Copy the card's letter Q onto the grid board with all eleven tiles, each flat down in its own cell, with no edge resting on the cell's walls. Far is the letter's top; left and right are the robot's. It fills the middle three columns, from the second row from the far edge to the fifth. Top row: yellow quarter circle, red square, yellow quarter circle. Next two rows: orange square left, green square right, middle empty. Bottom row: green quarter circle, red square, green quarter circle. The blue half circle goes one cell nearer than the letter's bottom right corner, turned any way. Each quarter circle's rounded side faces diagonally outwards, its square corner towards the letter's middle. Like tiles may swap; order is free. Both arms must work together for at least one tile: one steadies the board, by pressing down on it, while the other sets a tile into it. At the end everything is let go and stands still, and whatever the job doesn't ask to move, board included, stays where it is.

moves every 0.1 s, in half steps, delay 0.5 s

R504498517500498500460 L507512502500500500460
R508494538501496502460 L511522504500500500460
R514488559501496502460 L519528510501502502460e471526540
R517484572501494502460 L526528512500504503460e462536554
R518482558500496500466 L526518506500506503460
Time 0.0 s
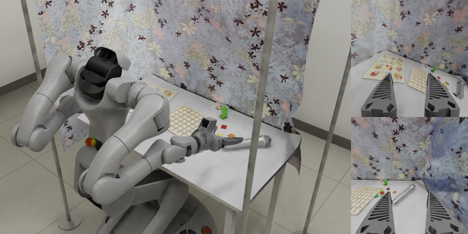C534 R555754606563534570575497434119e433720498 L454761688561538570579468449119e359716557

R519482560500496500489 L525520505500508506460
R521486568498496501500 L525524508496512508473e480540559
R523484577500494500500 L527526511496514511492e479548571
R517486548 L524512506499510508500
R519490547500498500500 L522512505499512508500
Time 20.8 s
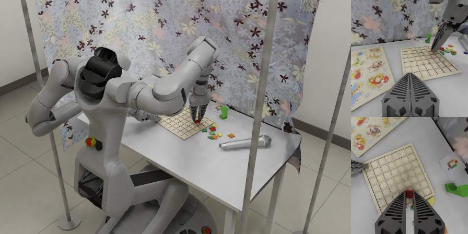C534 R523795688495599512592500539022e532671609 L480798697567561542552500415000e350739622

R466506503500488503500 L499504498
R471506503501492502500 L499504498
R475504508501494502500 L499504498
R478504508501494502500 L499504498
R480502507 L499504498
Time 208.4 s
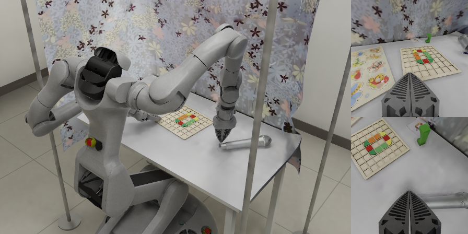C534 R552796649498597526600500509000e552645576 L480798697568561542552500415000e350739622

R500512494 L499504498
R500508497 L499504498
L499504498
L499504498
L497504497
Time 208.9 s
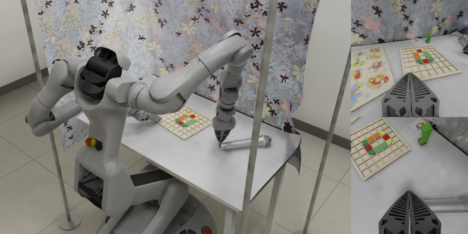C534 R552799649498597526600500508000e556650573 L480798697568561542552500415000e350739622

L497504497
L499504498
L499504498
L499504498
L499504498
L499504498
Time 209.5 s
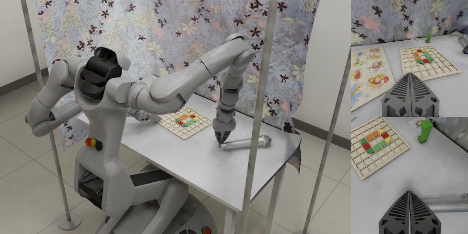C534 R552800648498597526600500508000e557653572 L480798697568561542552500415000e350739622

L499504498
R500502500 L499504498
R500502500 L499504498
R500500500e506510492 L499504498
Re506510492 L497504497
R502502496 L497504497
L499504498
L499504498
L499504498
L499504498
L499504498
L499504498
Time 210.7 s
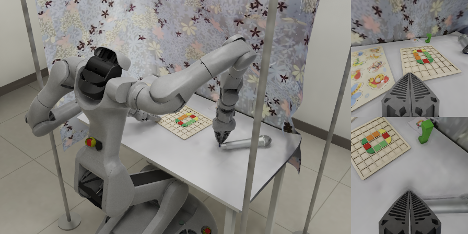C534 R552800649498597526600500508000e558654571 L480798697568561542552500415000e350739622

L499504498
L497504497
R500502500 L499504498
L499504498
Re505510493 L499504498
Re505508493 L497504497
L497504497
L499504498
L499504498
L499504498
L499504498
L499504498
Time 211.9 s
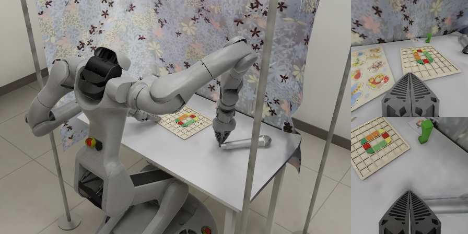C534 R552800649498597526600500508000e558655571 L480798697568561542552500415000e350739622

L499504498
R498500504 L499504498
R499500511 L499504498
R499500514 L499504498
R496502517 L499504498
R494502515e504520502 L497504497
R494502515e504520502 L499504498
R499502511 L499504498
R500500513 L499504498
R496496508 L499504498
R495490504 L497504497
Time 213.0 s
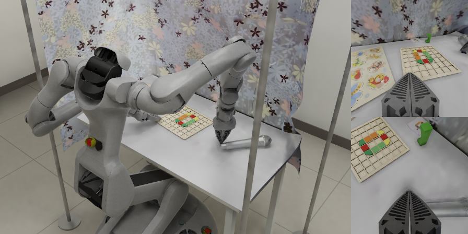C534 R552800653498597526600500509000e558656572 L480798697568561542552500415000e350739622

R495474491500500503533 L499504498
R497460481501500502533 L499504498
R500470484500502500524 L499504498
R502484496500502500505 L499504498
R500494500 L497504497
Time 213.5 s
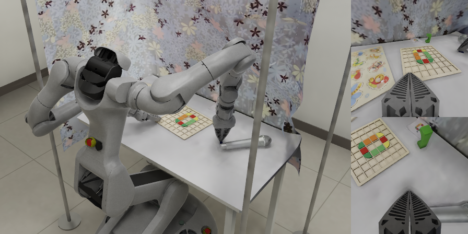C534 R553799654498597525600500509004e558657572 L480798697568561542552500415000e350739622

R498496501 L499504498
R497496503 L499504498
R497496503 L499504498
R498496501 L499504498
L497504497
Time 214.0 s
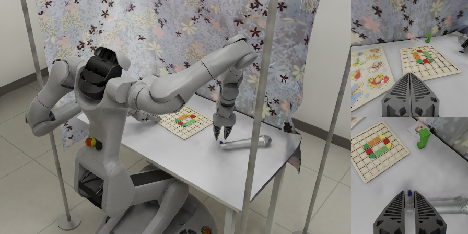C534 R553795652498597525600500508031e558654570 L480798697568561542552500415000e350739622

L499504498
L499504498
L499504498
L499504498
R499490498500500500489 L499504498
R500478497499502498489 L497504497
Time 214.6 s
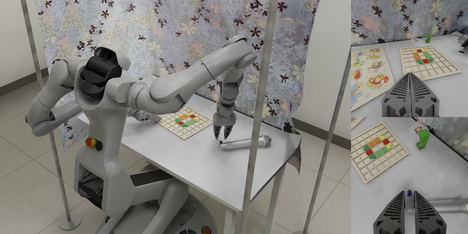C534 R553795652498597525600500508031e558653570 L480798697568561542552500415000e350739622

R502482496492510499494 L499504498
R506490492487516498500 L499504498
R511502491487516498500 L499504498
R507512489487514498500 L499504498
R505514493490510498500 L499504498
R503516495494506500500 L499504498
R505516496 L499504498
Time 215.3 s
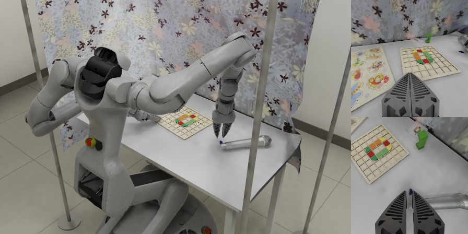C534 R552791651499598521600501501019e557652572 L480798697568561542552500415000e350739622

R505516496497502500500 L497504497
R505510496 L499504498
R502506496 L499504498
R503504497 L499504498
R503504497 L499504498
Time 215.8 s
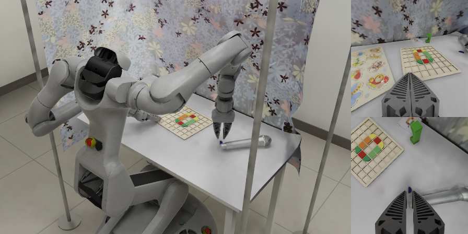C534 R553793650501599515600501493019e555653576 L480798697568561542552500415000e350739622

R503504497 L499504498
R502504499 L499504498
R502504499 L499504498
L499504498
L497504497
L497504497
L499504498
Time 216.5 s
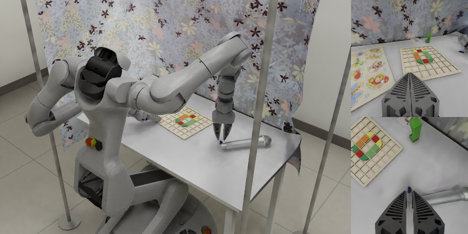C534 R553794649501599514600500493019e555654577 L480798697568561542552500415000e350739622

R502508509 L499504498
R502514514 L499504498
R500516516 L499504498
R496510508 L497504497
R497510505 L499504498
R497510505 L499504498
R496512508 L499504498
R496512508 L499504498
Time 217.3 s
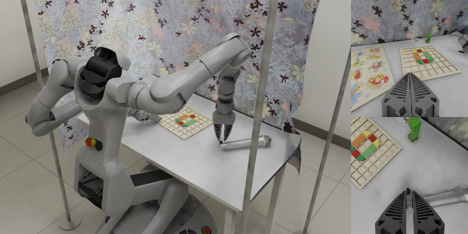C534 R554797651501599514600500492019e555656579 L480798697568561542552500415000e350739622

R496510508 L499504498
R498506507 L497504497
R498504507 L497504497
R498502507 L499504498
R498500507 L499504498
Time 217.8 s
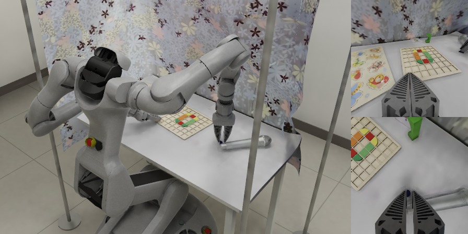C534 R554799652501599513600500492019e555658580 L480798697568561542552500415000e350739622

R500498506 L499504498
R500498506 L499504498
R498500504 L499504498
R498500504 L497504497
L499504498
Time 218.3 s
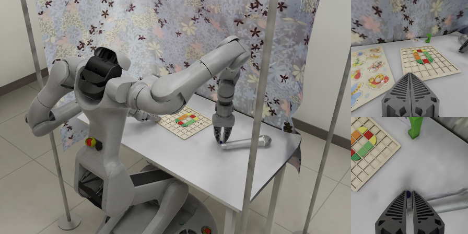C534 R554801652501599513600500492019e555659581 L480798697568561542552500415000e350739622

L499504498
L499504498
L499504498
R500500500500500500489 L497504497
R500500500500500500489 L497504497
R500500500500500500494 L499504498
L499504498
L499504498
L499504498
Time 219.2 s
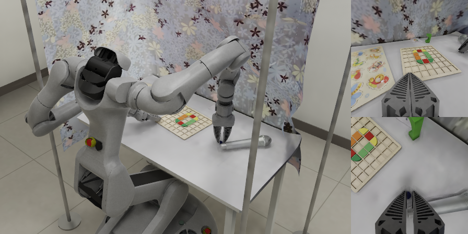C534 R554801653501599514600500492012e555659581 L480798697568561542552500415000e350739622

L499504498
L497504497
L499504498
L499504498
L499504498
L499504498
L497504497
L499504498
R493490504500500500495 L499504498
R488480508500500500495 L499504498
R469474519499500498495 L499504498
R452474527499498498508 L499504498
R441482532499494498500 L497504497
R441488532499492498500 L499504498
R442490531499490498500 L499504498
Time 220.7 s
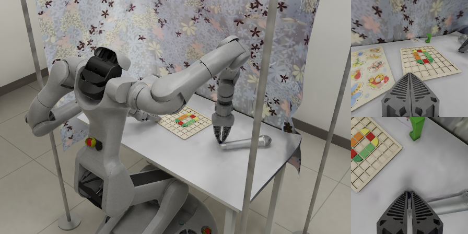C534 R552799654501599514600501493010e554659582 L480798697568561542552500415000e350739622

R442496531497488500500 L499504498
R439500530497486500500 L499504498
R438502529498486501500 L499504498
R438504529498486501500 L497504497
R438504532497486500500 L497504497
